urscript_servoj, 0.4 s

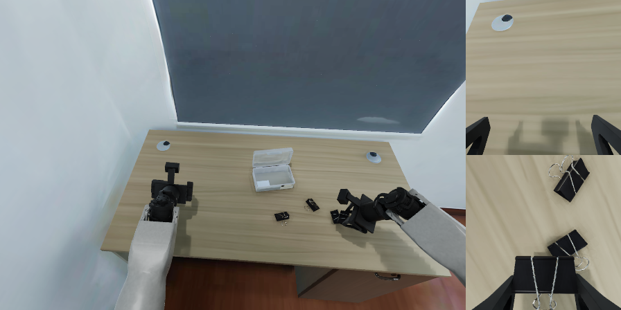R joints -1 -51 22 98 4 -38 51, 490 -331 95, 23 28 -93, 86 -50 6, 49. L joints -5 8 -1 -97 0 40 0, 607 272 125, 80 6 -60, -2 -99 -13, 89. Torso joints -205. Base. Camera 158 62 841, 63 0 -77, 0 -100 0
servoj([-0.0114, -0.8921, 0.3863, 1.7042, 0.0707, -0.6715, 0.8916]) # right
rq_move(115) # right
servoj([-0.0835, 0.1338, -0.0154, -1.7014, 0.0026, 0.6918, -0.0079]) # left
rq_move(2) # left
set_torso([-0.205])
set_base([0.000, 0.000, 0.0000])

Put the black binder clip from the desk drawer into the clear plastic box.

servoj([-0.1296, -0.8472, 0.4801, 1.6651, 0.1372, -0.6386, 0.9339]) # right
rq_move(145) # right
set_base([0.000, 0.000, 0.0004])
